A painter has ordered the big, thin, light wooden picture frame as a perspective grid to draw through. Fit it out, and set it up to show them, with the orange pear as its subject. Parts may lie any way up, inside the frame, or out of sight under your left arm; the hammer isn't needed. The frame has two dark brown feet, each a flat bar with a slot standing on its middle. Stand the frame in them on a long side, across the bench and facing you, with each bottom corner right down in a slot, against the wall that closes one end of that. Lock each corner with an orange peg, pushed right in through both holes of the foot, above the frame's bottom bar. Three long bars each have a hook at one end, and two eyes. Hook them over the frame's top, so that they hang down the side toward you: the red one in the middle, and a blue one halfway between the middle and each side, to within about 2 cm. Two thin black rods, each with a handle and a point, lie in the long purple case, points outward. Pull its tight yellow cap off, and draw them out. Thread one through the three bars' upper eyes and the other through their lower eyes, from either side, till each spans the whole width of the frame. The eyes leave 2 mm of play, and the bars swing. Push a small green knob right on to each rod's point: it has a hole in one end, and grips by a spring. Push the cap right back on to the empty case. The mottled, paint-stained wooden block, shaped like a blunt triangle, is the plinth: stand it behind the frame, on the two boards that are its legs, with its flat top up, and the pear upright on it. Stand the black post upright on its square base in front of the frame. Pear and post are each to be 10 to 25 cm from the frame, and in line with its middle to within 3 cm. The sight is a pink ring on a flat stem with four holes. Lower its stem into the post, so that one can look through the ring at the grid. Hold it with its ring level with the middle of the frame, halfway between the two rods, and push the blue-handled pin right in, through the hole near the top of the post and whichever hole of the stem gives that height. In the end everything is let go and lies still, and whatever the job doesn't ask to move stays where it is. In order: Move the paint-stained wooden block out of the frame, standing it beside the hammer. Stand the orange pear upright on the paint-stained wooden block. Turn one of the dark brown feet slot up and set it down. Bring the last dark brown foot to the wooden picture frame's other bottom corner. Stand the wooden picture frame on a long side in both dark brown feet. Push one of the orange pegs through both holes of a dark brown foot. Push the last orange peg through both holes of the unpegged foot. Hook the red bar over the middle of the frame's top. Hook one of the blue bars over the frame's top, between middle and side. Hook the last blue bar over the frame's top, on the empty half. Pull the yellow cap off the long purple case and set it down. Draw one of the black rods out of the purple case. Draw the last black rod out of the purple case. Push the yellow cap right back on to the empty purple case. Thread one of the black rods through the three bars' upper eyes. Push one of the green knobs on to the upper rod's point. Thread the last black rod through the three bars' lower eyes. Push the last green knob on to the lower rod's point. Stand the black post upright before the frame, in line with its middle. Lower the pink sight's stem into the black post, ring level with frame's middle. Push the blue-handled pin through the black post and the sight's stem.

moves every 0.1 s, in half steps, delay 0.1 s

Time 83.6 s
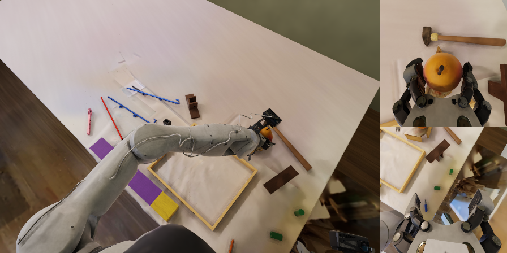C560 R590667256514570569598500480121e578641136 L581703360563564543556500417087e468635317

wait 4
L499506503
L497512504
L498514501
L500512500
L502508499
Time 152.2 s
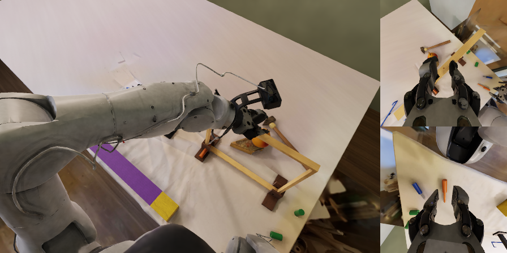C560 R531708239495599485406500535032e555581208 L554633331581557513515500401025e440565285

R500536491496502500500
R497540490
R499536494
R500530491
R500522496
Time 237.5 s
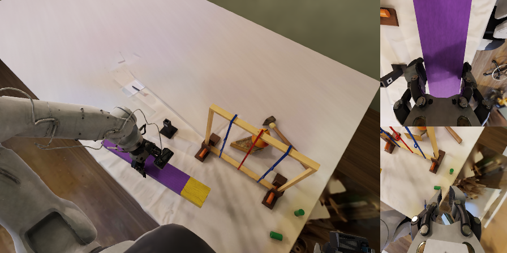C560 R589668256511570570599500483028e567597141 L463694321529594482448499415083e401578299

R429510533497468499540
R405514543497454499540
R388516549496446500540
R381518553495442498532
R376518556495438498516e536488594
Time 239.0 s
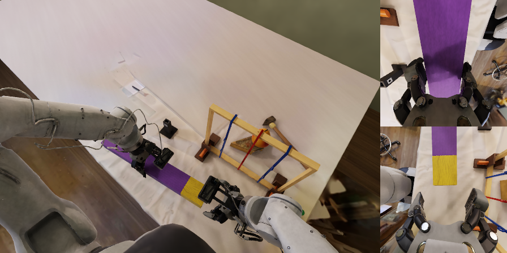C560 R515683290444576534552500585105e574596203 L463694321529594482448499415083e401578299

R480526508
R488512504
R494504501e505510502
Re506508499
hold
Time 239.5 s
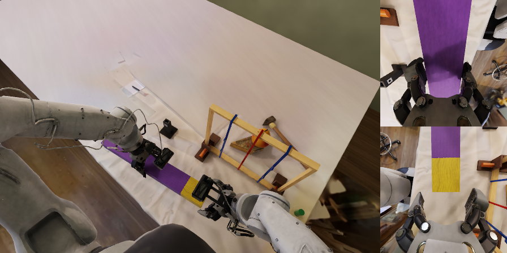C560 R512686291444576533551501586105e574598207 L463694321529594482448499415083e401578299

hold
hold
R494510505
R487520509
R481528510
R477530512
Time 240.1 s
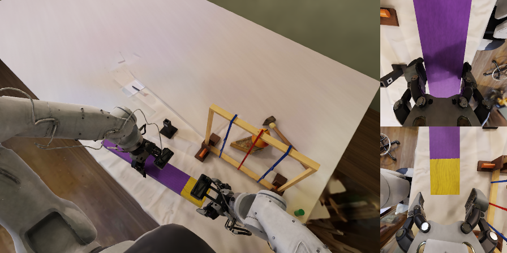C560 R511689293444576533552501585105e574600210 L463694321529594482448499415083e401578299

R480528508
R481524507
R488516506
R488512504
R494506501
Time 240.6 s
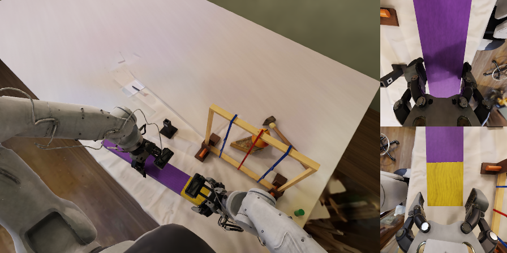C560 R507694295444576533552501585105e572603214 L463694321529594482448499415083e401578299

R496502500
hold
hold
R499500498502500499460
R499500498502500499460
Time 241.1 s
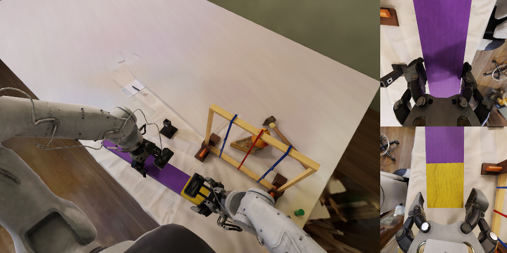C560 R507695295444576533552500586099e572603215 L463694321529594482448499415083e401578299

R499500498500498500460
R500500500500498500460
R500500500500500500460
R497500499500500500460
R506500495
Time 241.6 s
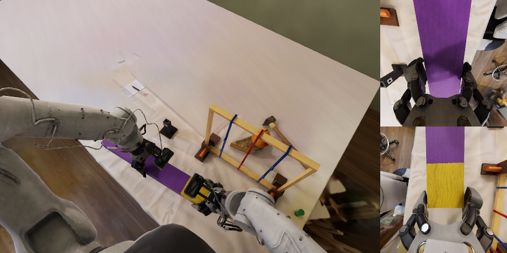C560 R507695295444576533552500586086e573603214 L463694321529594482448500415083e401578299

R515500490
R522500486
R527502483
R528504485
R528504485
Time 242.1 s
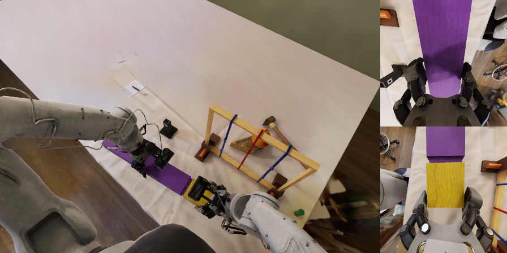C560 R511695292444576533551500586085e575603211 L463694321529594482448499415082e401578299

R528500485
R532498483
R544500477
R552500470e529514451
R551500473e529516451
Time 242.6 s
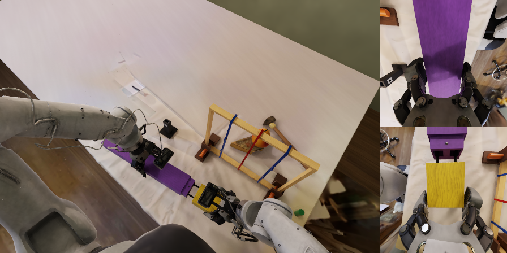C560 R518695288444576533551500586085e578603205 L463694322529594482448500415082e401578299

R543500478
R531500482
R525500487
R512498494
R506500499
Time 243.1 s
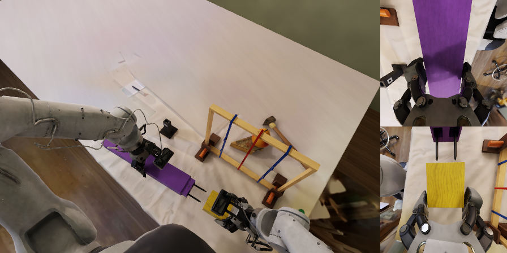C560 R527695283444576533551500586085e582606197 L463694322529594482448500415082e401578299

hold
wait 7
R516500492
R532502483
R562506477499498498490
R584508474499496498490
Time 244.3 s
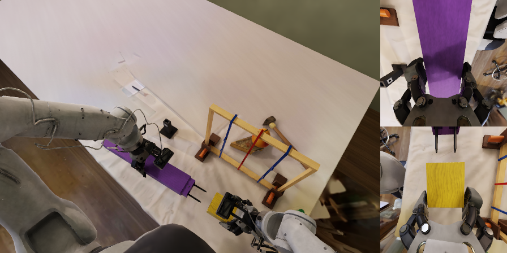C560 R531695280444576532550500587085e583607194 L463694321529594482448500415082e401578299

R595510480499496498490
R595514482499496498490e521538467
R584526483500498500490e519542476
R572532487500498500490
R548546488
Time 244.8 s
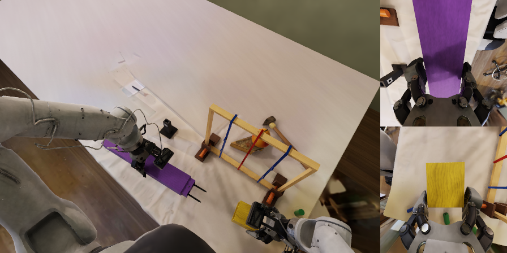C560 R553699275444578529545500589085e587613187 L463694321529594482448500415082e401578299

R530554493
R511554494
R502550499
R497542499
R496536500e499504523
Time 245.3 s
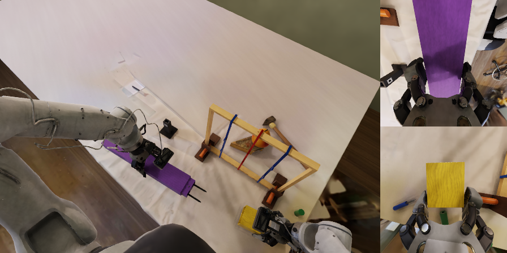C560 R559712273444578528545500589085e589620188 L463694321529594482448500415082e401578299

R496526502e496496522
R501520497
R502508499
R499504498
R497504499
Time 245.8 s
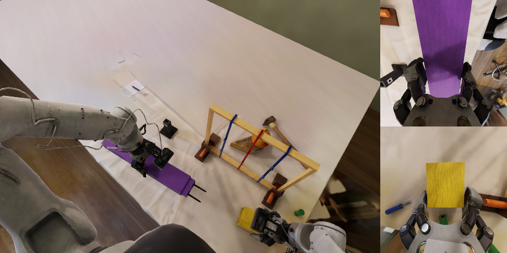C560 R559715274444578528545500589085e589621190 L463694321529594482448500415082e401578299

R497504499
R499504498
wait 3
R500500500500498500517
R500500500500498500517
R498500501500500500515
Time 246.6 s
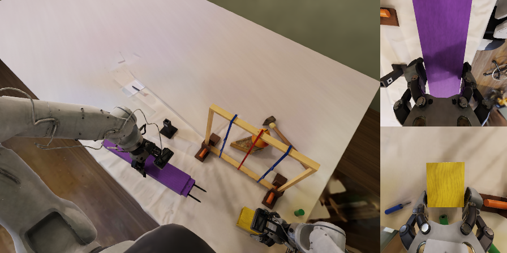C560 R559716273444578528545500589092e589621191 L463694321529594482448500415082e401578299

hold
hold
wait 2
R505484497
R512468494
R528440492
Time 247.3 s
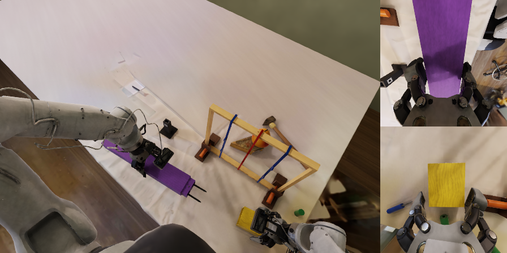C560 R559714273443578527544501590101e589620190 L463694321529594482448500415082e401578299

R536422486
R499408498505504504500e487444471
R455402510508506511500e482438478
R416420517509504513500
R398442521509504513500
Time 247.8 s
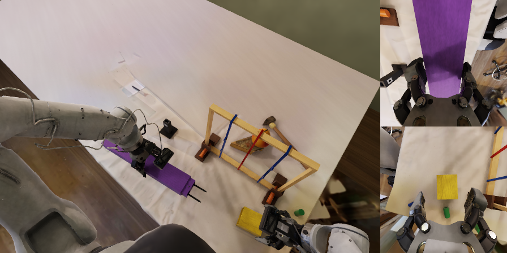C560 R554692274439572533548500588101e586609184 L463694321529594482448500415082e401578299

R385460522508504516500
R384464524508504516500
R387470525507502514500
R392476527506502512500
R406490524506502511500e503516532
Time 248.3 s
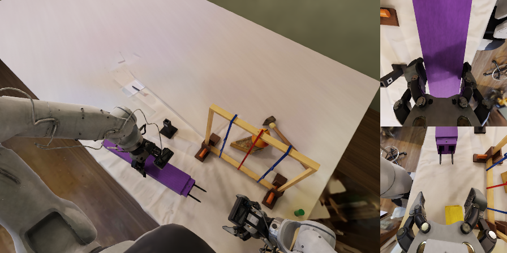C560 R528683280432561541552500586101e584605188 L463694321529594482448500415082e401578299

R416502521502500508500e505524536
R436516520
R451524519
R470522516
R480516513
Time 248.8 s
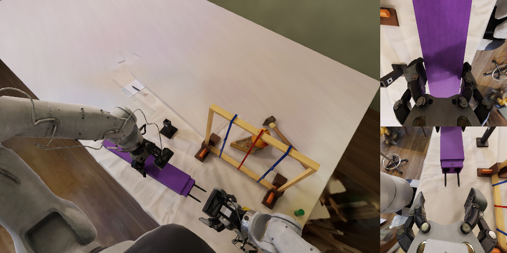C560 R511686286430558542552501586101e583608197 L463694321529594482448500415082e401578299

R492508506
R496504502
R501500502
hold
R501500502501502502460
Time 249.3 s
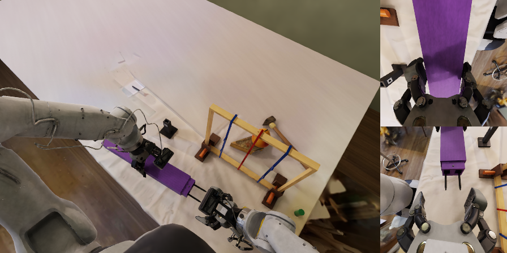C560 R510687287430558542552501586101e583609200 L463694321529594482448500415082e401578299

R501500502501502502460
R502500499500500500460
R500500500500500500460
R500500500500500500463
R501500502502500499477
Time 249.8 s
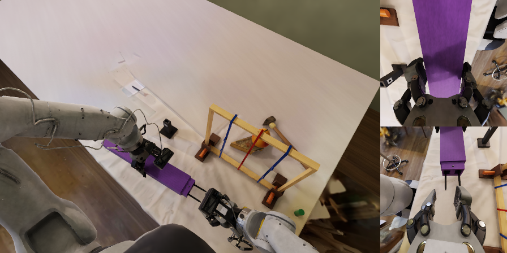C560 R510687287430557542552501585037e583609199 L463694321529594482448500415082e401578299

R500500500500500500492
hold
hold
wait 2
R492508506
R483516511
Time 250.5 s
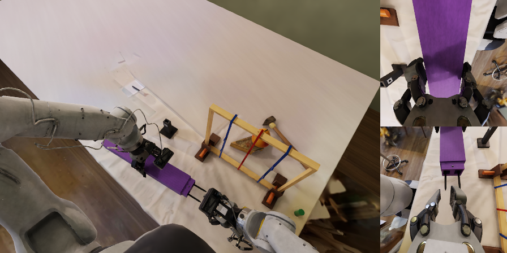C560 R509688288430557542552501585022e582609201 L463694321529594482448500415082e401578299

R474520516
R473522517
R474518516
R477516512
R483510511
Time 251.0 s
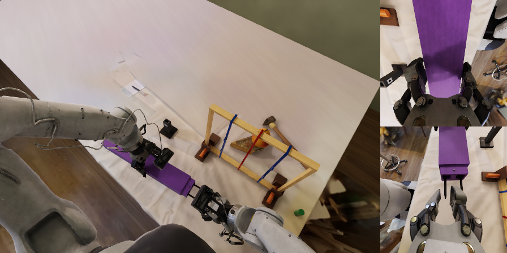C560 R504692291430558542552501585022e581612207 L463694321529594482448500415082e401578299

R489508508
R494504505e504512503
Re504510498
hold
hold
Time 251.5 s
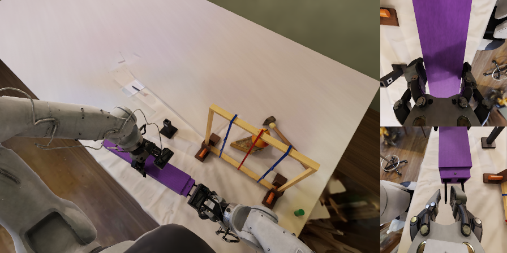C560 R502694292430557542552501585022e581613209 L463694321529594482448500415082e401578299

hold
R501500502502500499478
R501500502502500499478
R500498500500500500489
hold
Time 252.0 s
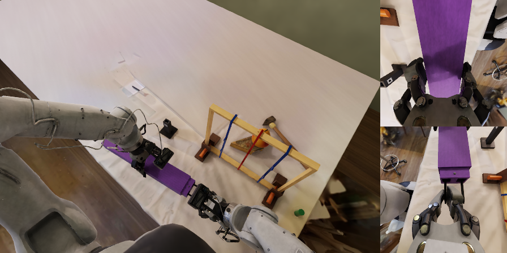C560 R502694292430557543552500585005e581613208 L463694321529594482448500415082e401578299

hold
hold
R522500486 L482500509
R544500472 L467500519
R570500461 L456500528
R580498454 L451500532
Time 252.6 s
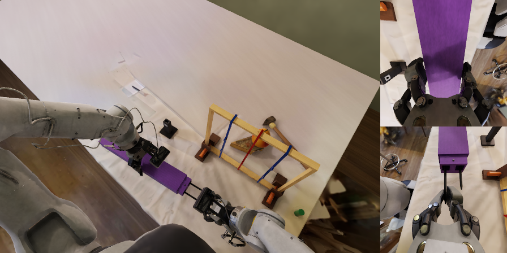C560 R508693288430557542551500586005e583614203 L458694324529594482447499415082e399579298

R586498453e530518410 L450500533
R588498452e527526409 L451500532e488500490
R586498453 L451498532e498496492
R586500453 L446500535
R589498454 L445500533
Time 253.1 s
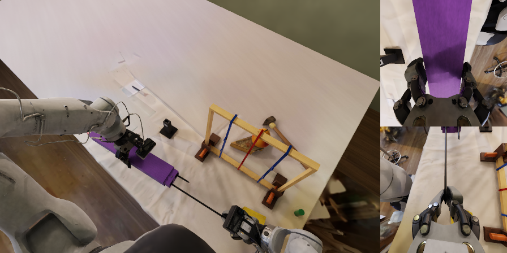C560 R528693275429558541551501586005e589617182 L446694331529594482447499415082e394580297

R589498454 L450500533
R589498454 L451500532e513494502
R588498456 L453500531e523488506
R579498461 L453502527
R570498466 L464502521
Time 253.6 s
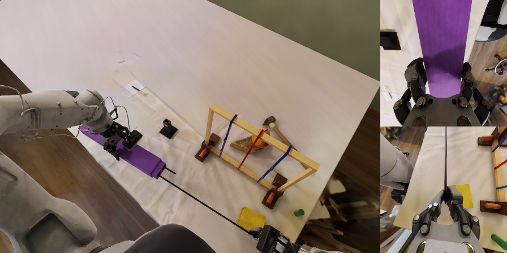C560 R549693263430558541551501586005e589621166 L434694339529594482448500415082e394580297

R556498473 L483502511e521492505
R545498479 L495502503e531484507
R524498490 L496502500
R512500496
hold
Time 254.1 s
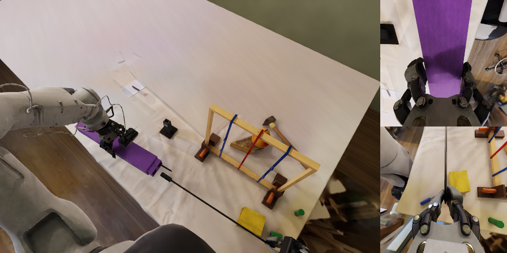C560 R560693257430557543552500585005e588622161 L431695341529594482448500415082e397579298

hold
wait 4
R487502489
R475502477
R448504457
R433502445500502500496
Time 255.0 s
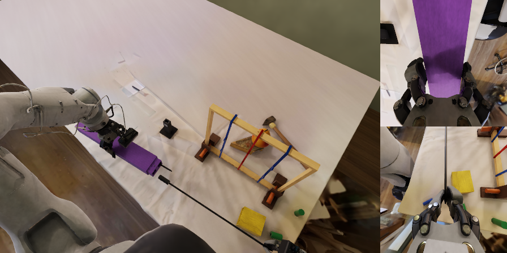C560 R555693253431558542552500585005e586622156 L431695341529594482448499415082e398579298

R415508450500504500496e476518432
R406512463500506500496e478522444
R420522494497506499496
R440530527498506496496
R481534541
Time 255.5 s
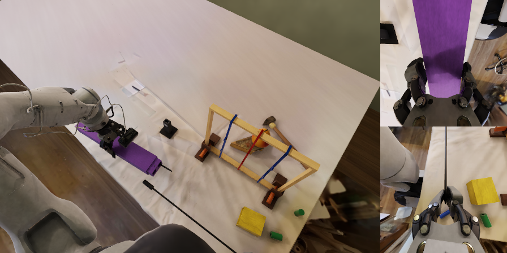C560 R538698249435560547558499581005e584624150 L431695341529594482448499415082e398579298

R511530546
R529538546
R523544535499502498496
R511546517501502497496
R504546507
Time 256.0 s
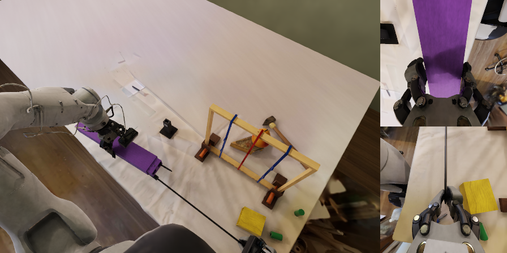C560 R542707259436561547558499581005e589621165 L431695341529594482448499415082e398579298

R497540499
R497532499e505522509
R497522499e504518507
R500516500496500502496
R500508500
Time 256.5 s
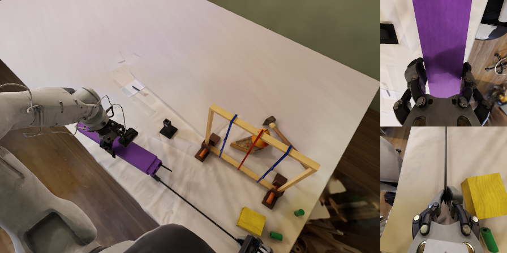C560 R541714259436561546558500581005e590624168 L431695341529594482448499415082e398579298

R498504501
hold
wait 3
R500500500500500500517
R500500500500500500517
R500500500500500500513
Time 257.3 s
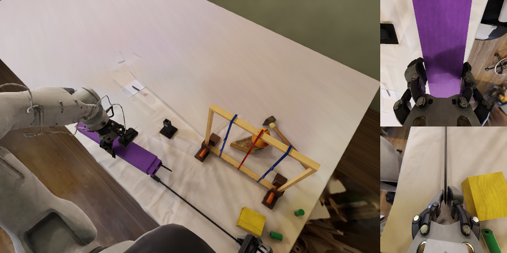C560 R541714259435561546558500581018e590625169 L431695341529594482448499415082e398579298

hold
hold
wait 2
R510486493 L519500488
R518470486 L537500476
R534436482 L565500457
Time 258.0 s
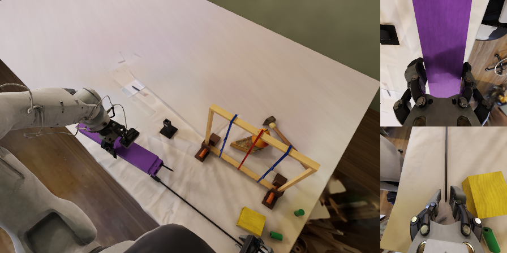C560 R542713258435561545558501582020e590624168 L433695340529594482449500414082e399578298

R541412479 L583500448e546472494
R510400528504498500500 L591498441e553472493
R473402573505496502500 L586502439
R444424595504490500500 L574502448
R434444602503490501500 L560502455
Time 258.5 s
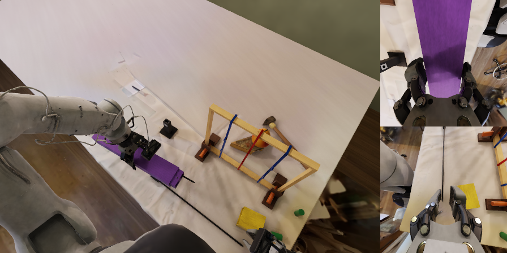C560 R543692264433559545557501582020e587616167 L454694328530594483449500414082e408573297

R425460602501490502500e496476613 L544500468
R423468599503492501500e490492607 L534500473
R425482586503494501500 L516502487
R431492575501494502500 L503502494
R444512552
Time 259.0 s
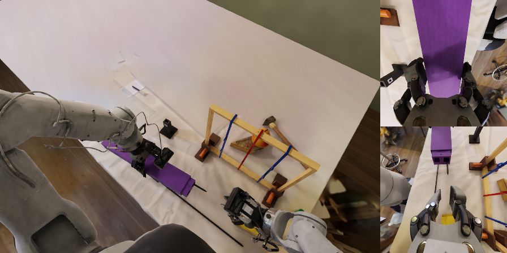C560 R523682290429557542552501586020e585610193 L463694321529594482448500414082e414571296

R451524537
R463526519e497524533
R472518512e499522521
R488510506
R496504502
